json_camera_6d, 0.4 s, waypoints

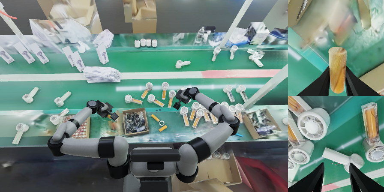R 296 29 1209, 15 32 94, -81 -51 30, 39. L -270 139 1161, -1 51 86, -60 68 -42, 22. Camera 1196, 1 -51 -86
{"right": {"position": [0.296, 0.029, 1.209], "rotation": [-0.571, 0.801, -0.178, -0.806, -0.508, 0.303], "gripper": 0.039}, "left": {"position": [-0.270, 0.139, 1.161], "rotation": [0.801, 0.518, -0.300, -0.598, 0.683, -0.418], "gripper": 0.022}}

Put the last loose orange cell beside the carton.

{"right": {"position": [0.296, 0.029, 1.209], "rotation": [-0.571, 0.802, -0.178, -0.807, -0.507, 0.302], "gripper": 0.040}, "left": {"position": [-0.150, 0.096, 1.196], "rotation": [0.793, 0.506, -0.340, -0.608, 0.701, -0.374], "gripper": 0.000}}
